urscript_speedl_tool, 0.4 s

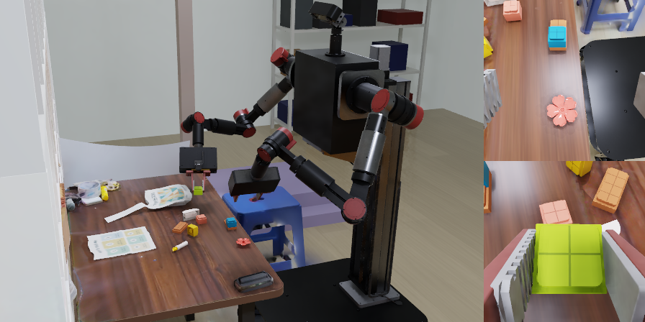R -160 801 1900, 3 72 -70, -100 -4 -9, 31. L 16 721 1640, -17 73 66, 97 0 25, 69. Camera 904, 0 34 94, 100 0 0

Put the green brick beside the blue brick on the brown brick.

speedl(in_tool([0.066, -0.222, 0.193, 0.18, 0.13, -0.42]), a=5) # right
rq_move(183) # right
speedl(in_tool([0.000, 0.000, 0.000, 0.00, 0.00, 0.00]), a=5) # left
rq_move(5) # left
